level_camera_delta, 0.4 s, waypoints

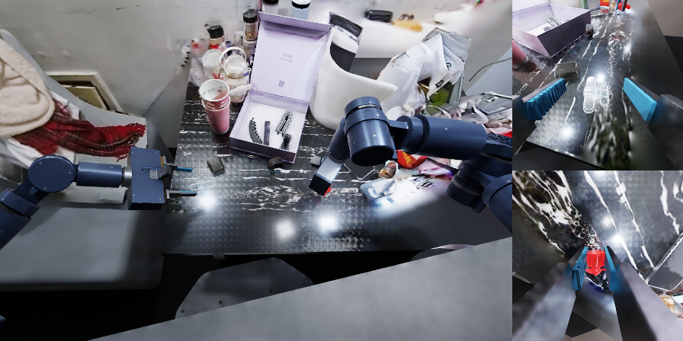R 203 643 311, 1 100 0, 57 -1 82, 19. L -181 635 310, 79 57 21, 25 0 -97, 74. Base. Head -12 62. Camera 705, 1 88 48, 100 -2 0

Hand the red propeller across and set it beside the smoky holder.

R499499499500584500493 L501499500500501500501 E500498
